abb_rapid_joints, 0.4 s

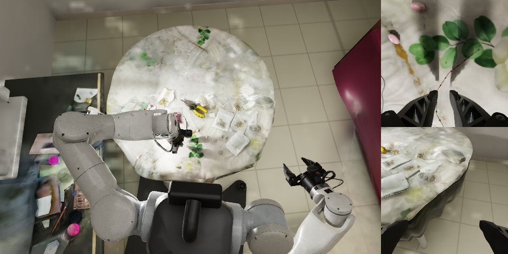R joints -129 -76 150 -123 6 29 73, 249 -407 117, 75 30 -59, 38 -93 1, 82. L joints -7 -48 35 -111 -59 41 -21, 336 71 22, 0 -26 -97, -100 -3 1, 15. Camera 13 10 1140, 34 2 -94, 7 -100 1
T_ROB_R: MoveAbsJ [-128.5,-76.2,150.4,-122.5,6.0,29.4,73.0], vmax, fine, tool0;
T_ROB_R: g_MoveTo 82.4;
T_ROB_L: MoveAbsJ [-7.1,-48.2,35.5,-110.7,-58.7,41.1,-21.1], vmax, fine, tool0;
T_ROB_L: g_MoveTo 15.0;

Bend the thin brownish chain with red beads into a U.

T_ROB_L: MoveAbsJ [-11.8,-49.9,41.1,-110.5,-63.5,38.8,-18.2], vmax, fine, tool0;
T_ROB_L: g_MoveTo 16.0;
